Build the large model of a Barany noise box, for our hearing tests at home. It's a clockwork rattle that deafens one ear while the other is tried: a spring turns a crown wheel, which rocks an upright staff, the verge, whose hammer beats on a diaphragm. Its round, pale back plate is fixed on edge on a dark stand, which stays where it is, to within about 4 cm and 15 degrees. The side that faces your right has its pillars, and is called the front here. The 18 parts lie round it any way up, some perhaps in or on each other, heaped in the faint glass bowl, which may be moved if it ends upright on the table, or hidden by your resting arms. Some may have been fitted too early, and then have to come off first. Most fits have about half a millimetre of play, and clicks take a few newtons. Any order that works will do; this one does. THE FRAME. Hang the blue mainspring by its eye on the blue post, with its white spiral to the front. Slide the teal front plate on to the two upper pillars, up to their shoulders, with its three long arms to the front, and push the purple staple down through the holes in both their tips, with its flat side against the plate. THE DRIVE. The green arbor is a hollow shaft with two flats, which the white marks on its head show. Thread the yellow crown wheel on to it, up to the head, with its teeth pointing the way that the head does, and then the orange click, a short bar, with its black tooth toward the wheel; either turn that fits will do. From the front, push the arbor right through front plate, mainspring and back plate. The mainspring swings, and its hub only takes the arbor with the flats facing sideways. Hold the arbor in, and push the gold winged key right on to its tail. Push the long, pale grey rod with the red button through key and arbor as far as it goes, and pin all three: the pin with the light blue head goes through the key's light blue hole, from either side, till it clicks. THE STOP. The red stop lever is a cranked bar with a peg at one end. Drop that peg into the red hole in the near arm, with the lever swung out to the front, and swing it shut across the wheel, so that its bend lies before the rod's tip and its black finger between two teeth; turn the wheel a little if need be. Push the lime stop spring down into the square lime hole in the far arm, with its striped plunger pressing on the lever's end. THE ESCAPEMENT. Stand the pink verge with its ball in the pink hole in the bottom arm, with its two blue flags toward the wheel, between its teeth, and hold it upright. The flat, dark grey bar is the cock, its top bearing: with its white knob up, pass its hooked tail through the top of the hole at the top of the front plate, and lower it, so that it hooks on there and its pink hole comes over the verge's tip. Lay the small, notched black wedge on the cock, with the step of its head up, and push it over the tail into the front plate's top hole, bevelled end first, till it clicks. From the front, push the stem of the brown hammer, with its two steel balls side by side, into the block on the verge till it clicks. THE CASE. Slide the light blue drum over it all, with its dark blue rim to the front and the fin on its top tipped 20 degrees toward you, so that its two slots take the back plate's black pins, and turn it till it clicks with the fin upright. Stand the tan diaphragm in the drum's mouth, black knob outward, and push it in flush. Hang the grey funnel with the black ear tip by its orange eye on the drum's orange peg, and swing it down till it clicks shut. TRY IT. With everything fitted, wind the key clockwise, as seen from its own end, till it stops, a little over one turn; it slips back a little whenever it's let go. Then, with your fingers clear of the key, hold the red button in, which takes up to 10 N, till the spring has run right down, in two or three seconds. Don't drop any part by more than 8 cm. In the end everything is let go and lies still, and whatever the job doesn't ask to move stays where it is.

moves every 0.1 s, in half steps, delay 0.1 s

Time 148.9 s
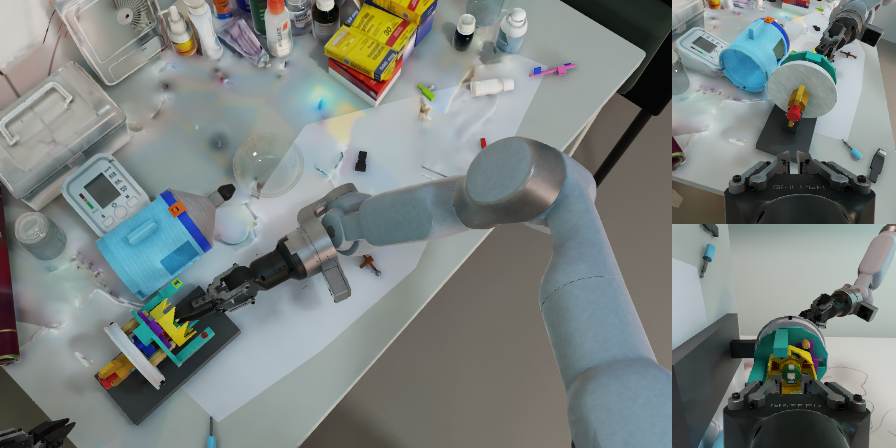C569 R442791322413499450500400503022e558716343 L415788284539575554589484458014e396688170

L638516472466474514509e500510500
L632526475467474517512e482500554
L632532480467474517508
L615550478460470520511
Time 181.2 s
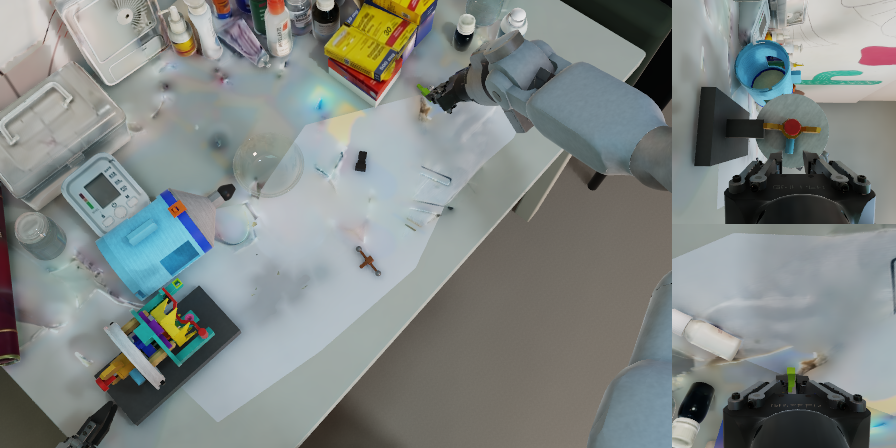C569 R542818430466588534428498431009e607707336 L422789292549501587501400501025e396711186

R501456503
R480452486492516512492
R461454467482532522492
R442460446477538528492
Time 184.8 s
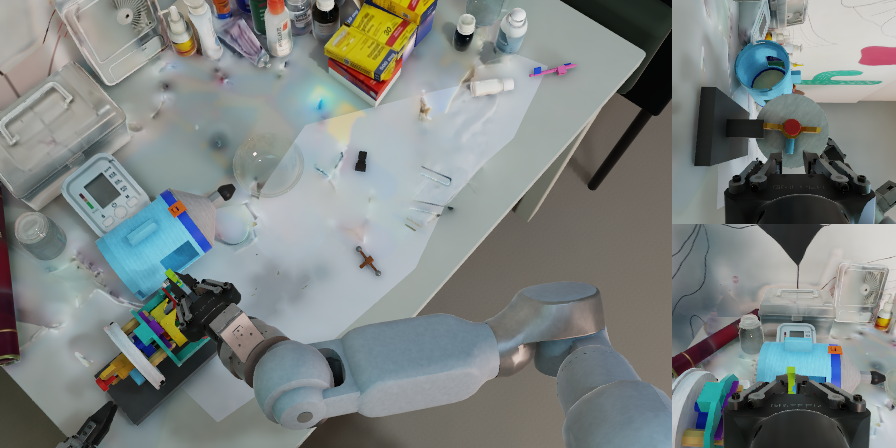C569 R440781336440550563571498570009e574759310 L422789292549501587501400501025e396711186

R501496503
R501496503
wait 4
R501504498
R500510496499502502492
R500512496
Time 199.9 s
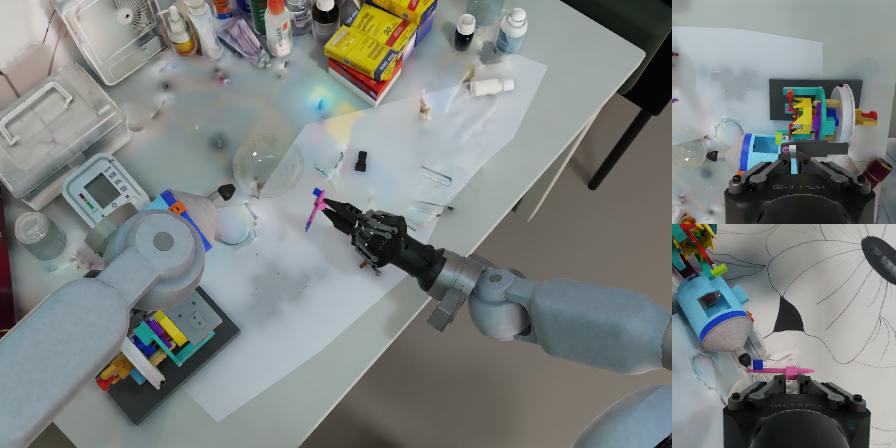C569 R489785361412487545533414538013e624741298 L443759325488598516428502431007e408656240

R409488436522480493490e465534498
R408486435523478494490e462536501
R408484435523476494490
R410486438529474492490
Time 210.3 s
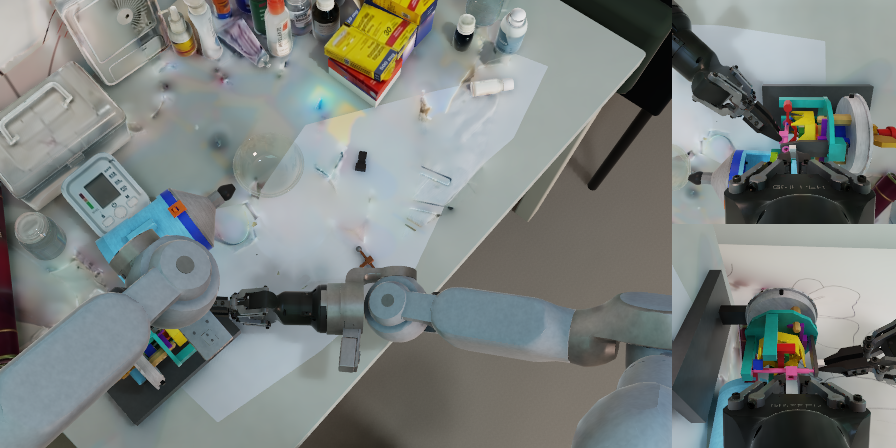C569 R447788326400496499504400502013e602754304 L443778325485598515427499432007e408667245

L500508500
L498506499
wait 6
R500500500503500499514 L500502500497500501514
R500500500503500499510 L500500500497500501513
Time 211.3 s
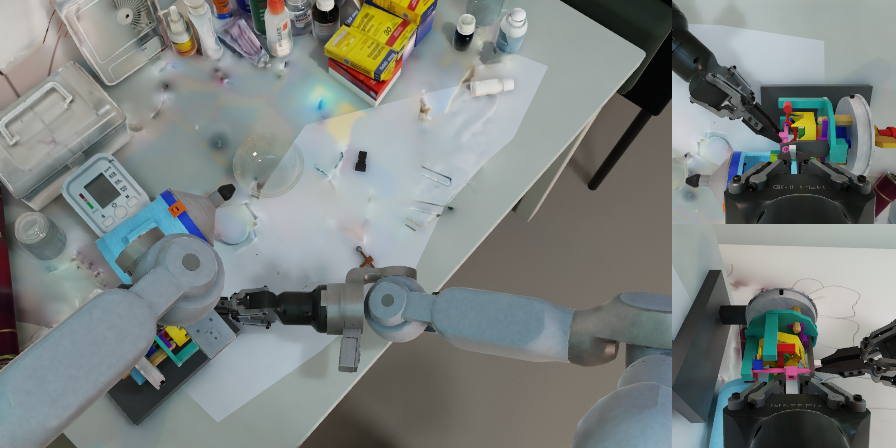C569 R447788326400496499504400501014e602754304 L443779325484598514427498432008e409668246

R500500500500500500508 L500500500500500500511
R499494502
R498494504 L504500500
R499496502 L504498500
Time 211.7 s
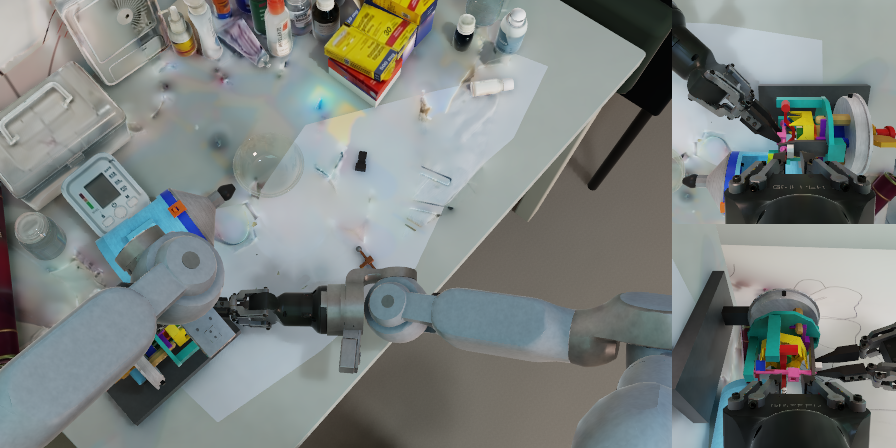C569 R447789326400497499503400501023e603753304 L442779324484598514427497431018e409667246

R499496502
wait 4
R520498501 L505482498
R539498502 L507464495
R553500511494508504500 L503446499498494495500
R554496518487514509500 L494440499496486491500
R541496539474528516500 L477454511492470480500
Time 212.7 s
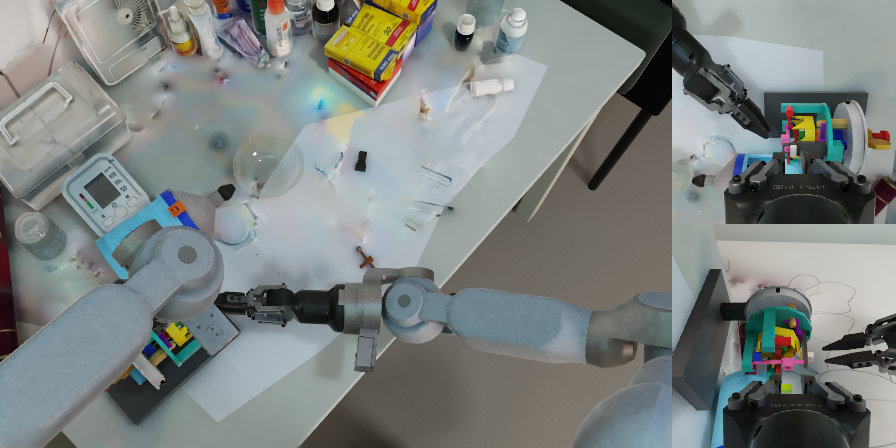C569 R455787328400493505507400505023e607753301 L445770323489599511430500429019e408666244

R528494559464538522500 L469472518487458469500
R525498562460540525500 L456486520487452464506
R529504566460542525500 L457486518487452464506e488516487
R533508571460542525507 L458488512487452464510e488514487
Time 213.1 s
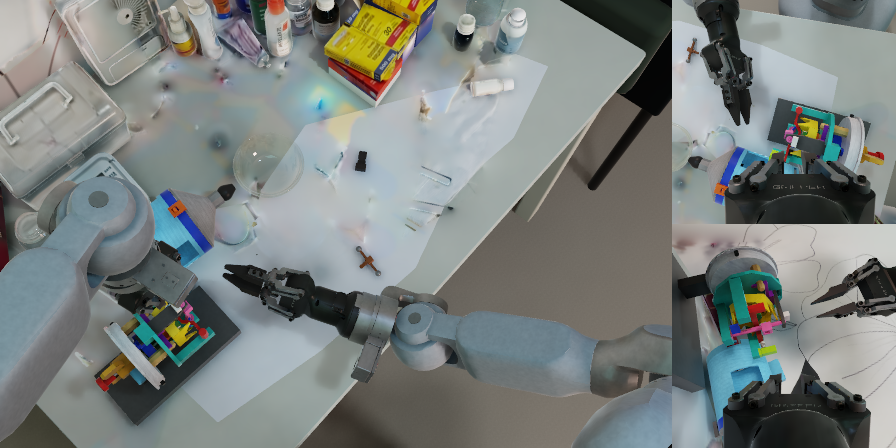C569 R461785342409481536529408526023e608757291 L442766325514599501455508411024e405669241

R538510571460542525507 L454492510487452464507
R544516572461542523507 L455496504488452462510
R548518569460542525500e468534427 L457498501488454462507
R550522568460542525500e461532426 L458498499489454461510
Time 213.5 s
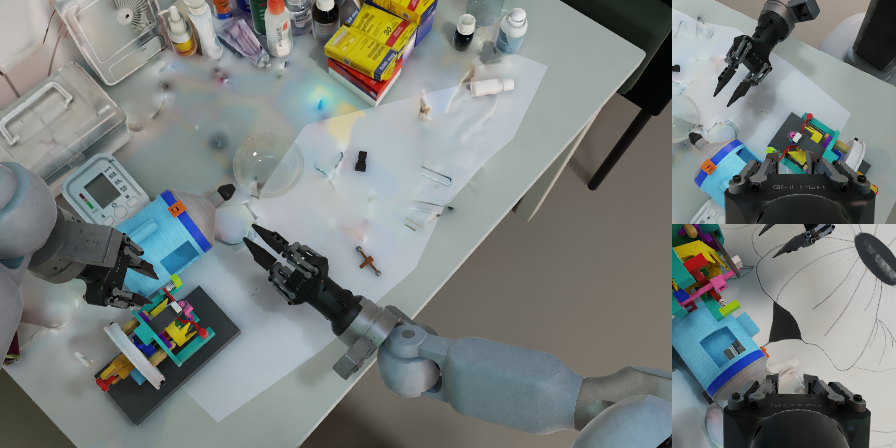C569 R469787357428481567555425538030e602764279 L437765326541591502488507401035e402674237

R552524569460542525500 L459500497489454461507e482530473
R555526564462542526505 L454504492489456461509e484530469
R557526560462542526505 L454506490489456461506
R558530554462542526506 L455510484490456459509
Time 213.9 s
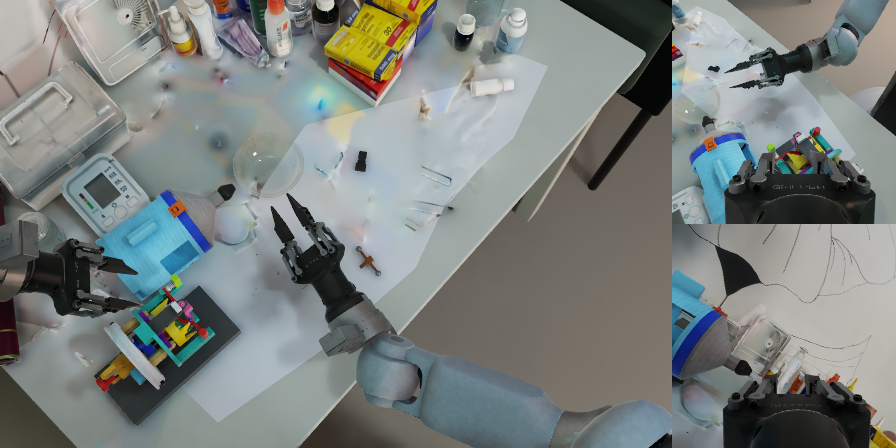C569 R480792371455493589578448536034e593769267 L431765326565575513521499402045e399682231

R559530552462544526500 L456508484490458459507
R558534545460542526505e452512484 L460510482489460456510
R557534538461542527500e457508501 L461512480489460456507
R555528533465542525500 L458518476489460456510
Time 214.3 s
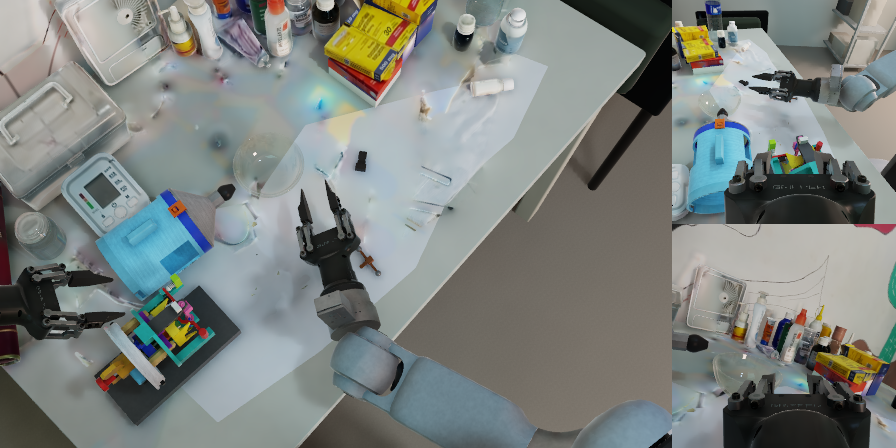C569 R493800380484515598594473519040e582772261 L425766323579553530545482413056e396693223

R551534524464542527500 L459516475491462455507
R553538516461542527500e445506497 L461520471490464454510
R552540508462542526500e453504509 L461522467490464454507
R538532517472532519500 L464524466491464453511
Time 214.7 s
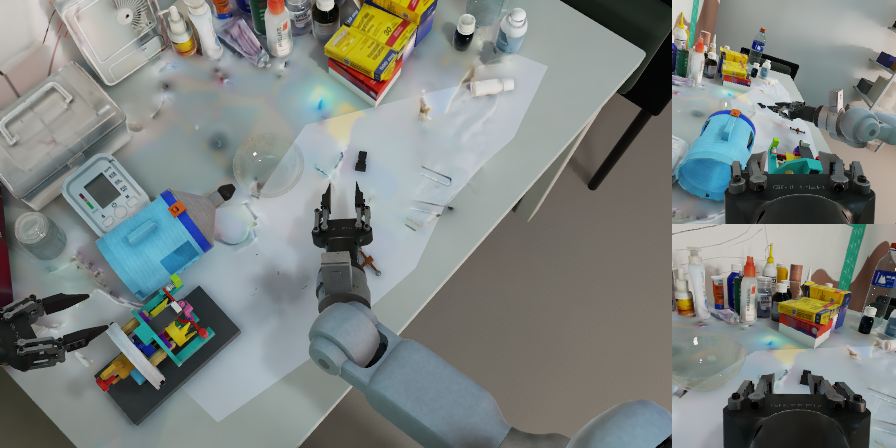C569 R504808384508541591600493494040e572773260 L418769319582528550557459429067e395705213

R528536523478524516500 L465528462489466452508
R520526517489512508500e501500534 L470530458487468451512
R506508505e525498540 L471530456487470451509
L474534451484470452513
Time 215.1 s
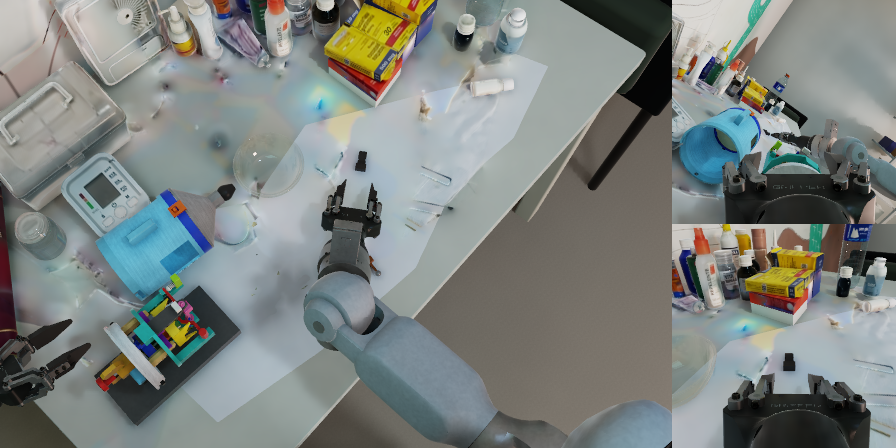C569 R508813387515551585599499484040e569773264 L412774312573504568553433447080e397715203

R494498499 L478536451484470452509
Re523496534 L487538446483472451515
Re531494545 L497542445481474450511
R498496504 L509542439477474452510
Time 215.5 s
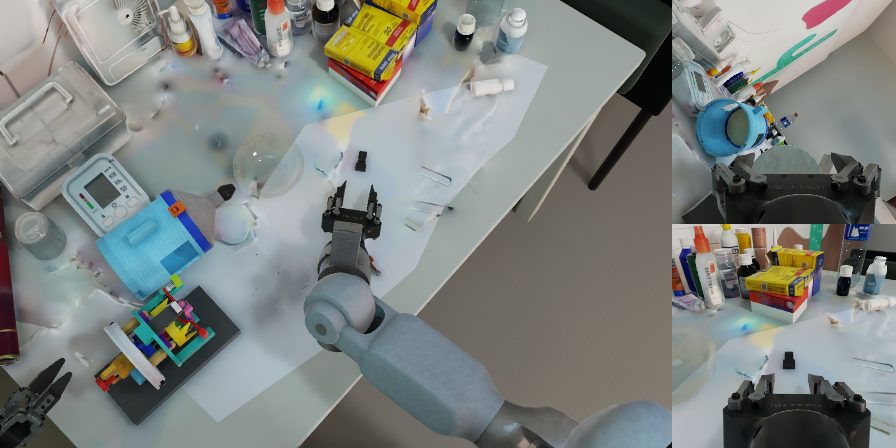C569 R508812387514550585599499484040e572773269 L408782302555490583534412467096e400722190

L519542436474472453505e518506404
R502504496e524494537 L543534439476476459500e517496401
R504504497e529492544 L559528445480478465500
R503496504 L551506492489488481500
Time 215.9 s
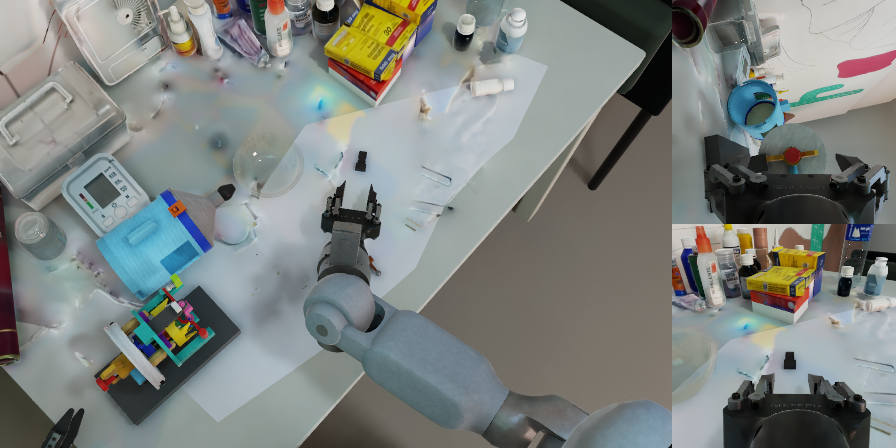C569 R508813387514550585599499484040e575772272 L412790291536493593514402487100e402723176

L541494534498500495500
L517482538
Re512494524 L503490513
Re510496521 L496500498
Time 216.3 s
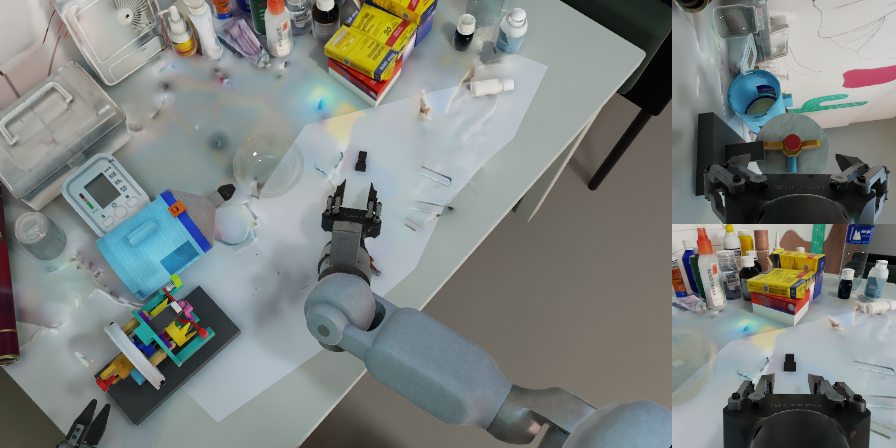C569 R508813386514551585599499484040e577772275 L419790295534494594509401490100e403722173

L496500498
L496498495
L496498495
L497500496
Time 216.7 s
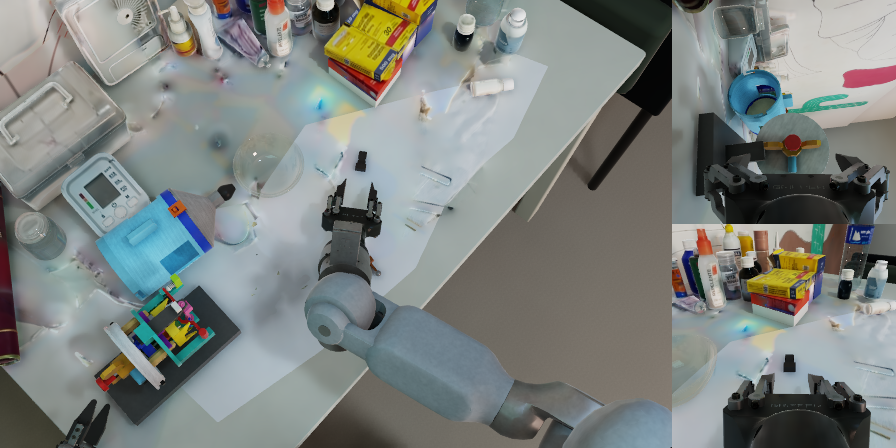C569 R508813387514550585599499484040e578771276 L419790295534494594509401490100e403722173

hold
hold
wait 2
R502510514
R502516526
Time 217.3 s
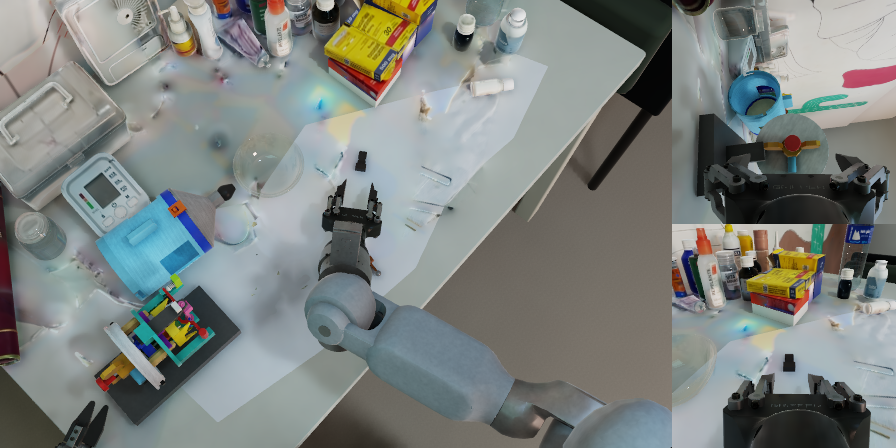C569 R507813387513550585599500485040e578771277 L418790294534494594509401490100e403722173

R505518530
R505512521e502494528
R505512516e505492530
R503508515
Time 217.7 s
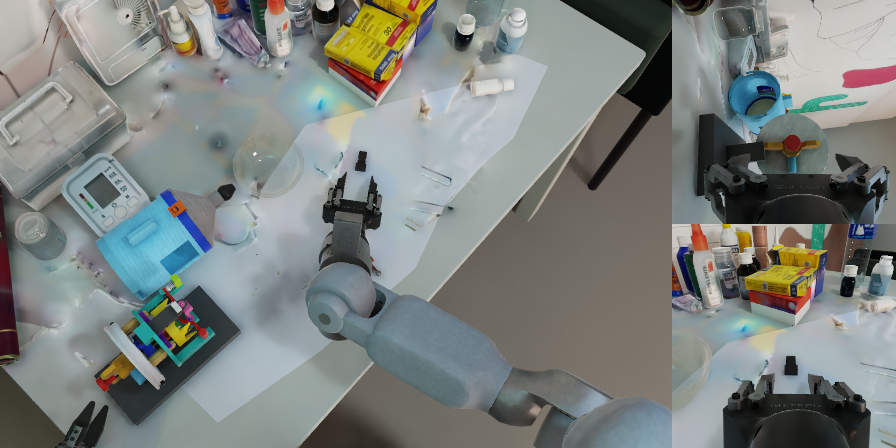C569 R508816392514550585599500484040e578771280 L418790294534494594510401490100e403722173

R503510515
R503510513
R504508509
R504506509e504494522
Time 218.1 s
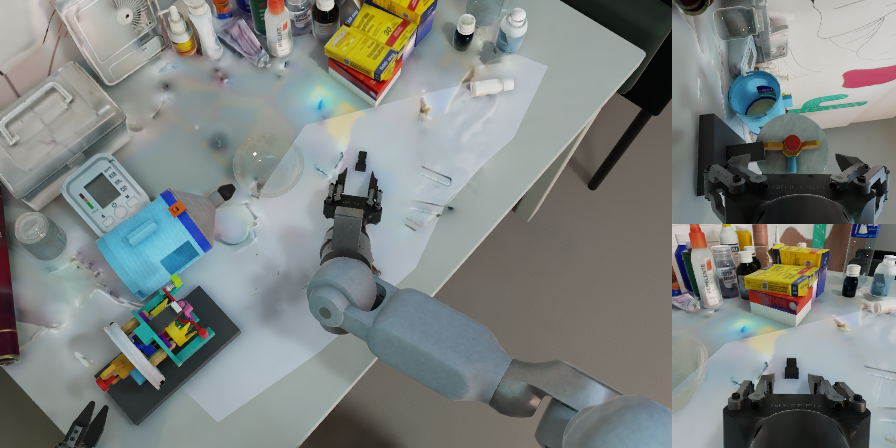C569 R508817394514550585599499485040e578770284 L418790294534494594509401490100e403722173

R503508513e505492525
R503504513
R501504503498500499460
R500502500498502499460
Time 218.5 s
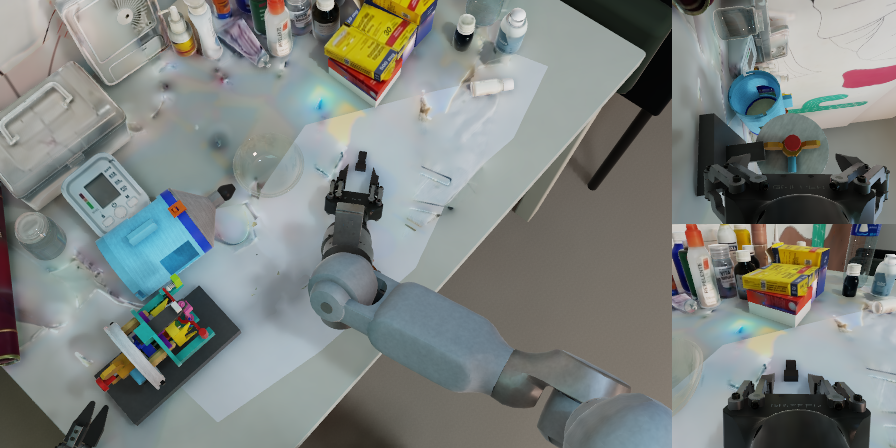C569 R509818396514550585599499484030e579769286 L418790294534494594509401490100e403722173

R500500500500500500471
R500502500500500500484
R503502499500500500484
R503502499500500500484
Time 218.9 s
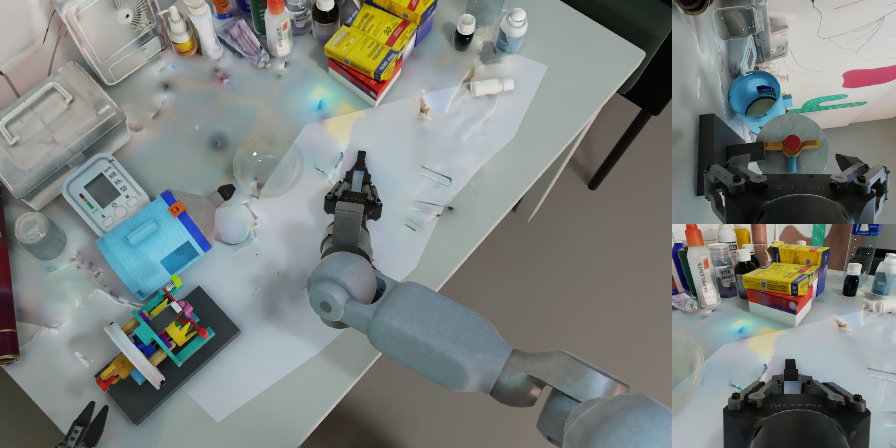C569 R509818396514551585599499484017e578769286 L418790294534494594509401490100e403722173

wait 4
R500492500
R500484500
R499472502
R499464502
R495452497500480500490
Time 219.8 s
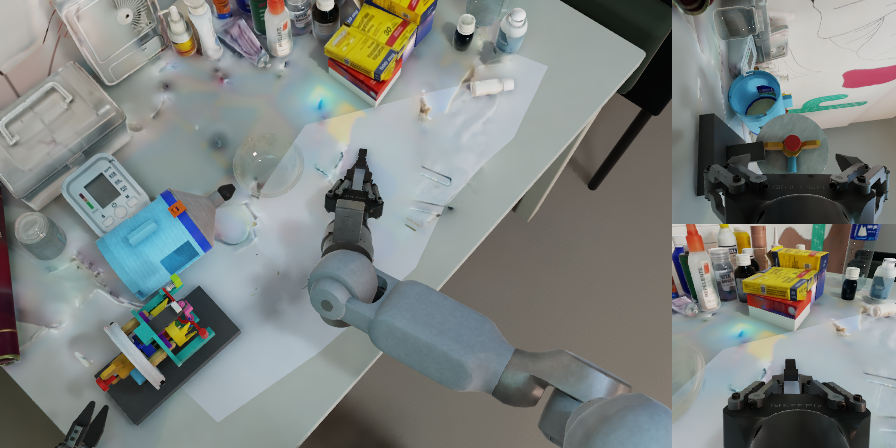C569 R509814396514551585599499484017e583768287 L418790294534494594509401490100e403722173

R488444494500460500490
R485438481502448501490
R471436469502442501490
R460434455502440501490
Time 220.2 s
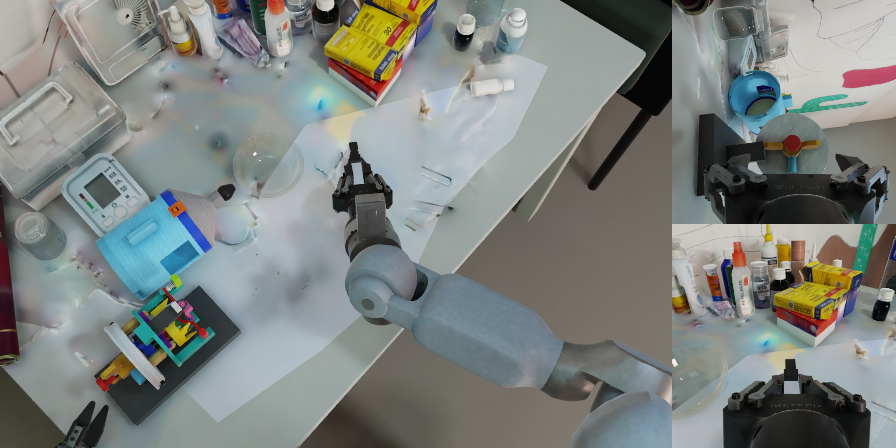C569 R504803392484551584598500519017e599761290 L418790294534494594509401490100e403722173

R452432449502440501490
R442432437502440501490
R440432433502442501490
R434438426502444501490
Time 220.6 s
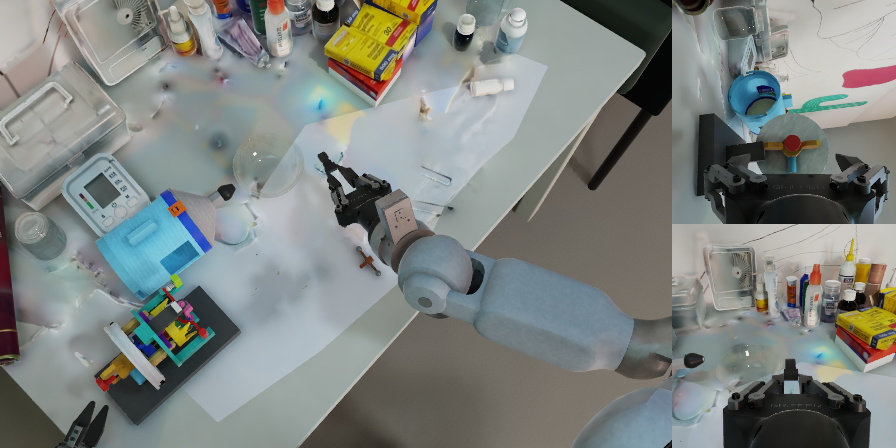C569 R493790380449550570581501558017e617748297 L418790294534494594509401490100e403722173

R434442426503444499490
R431444424502446501490
R433446430502448501490
R431452424502448501490e494456555
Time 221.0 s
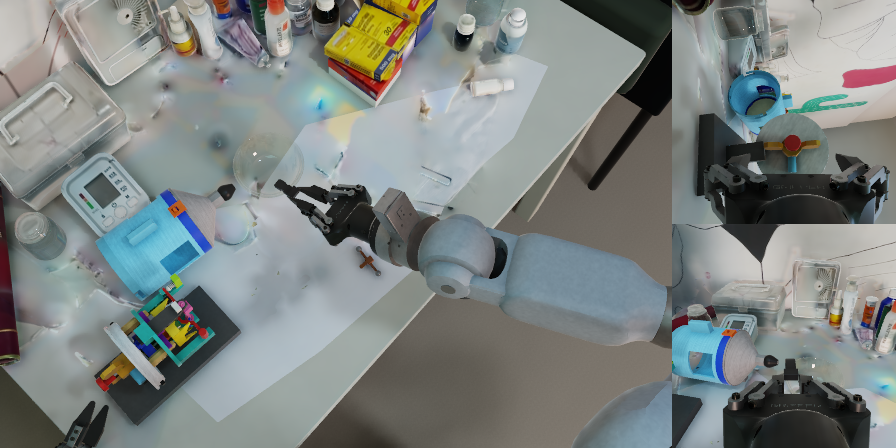C569 R479779363425549545552502585017e622737306 L418790294534494594509401490100e403722173

R430452426503448499490e483462559
R430456426503446499490
R428458430502446501490
R429466432502446501490
